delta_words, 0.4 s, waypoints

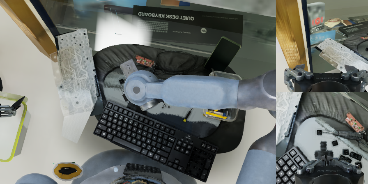R -12 1187 244, -7 99 14, 89 0 46, 5. L -406 1077 240, 42 59 68, 85 -1 -52, 103. Camera 1233, 0 98 21, 100 0 0

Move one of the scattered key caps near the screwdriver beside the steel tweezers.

R right 96 away 22 tipaway 0 close 4
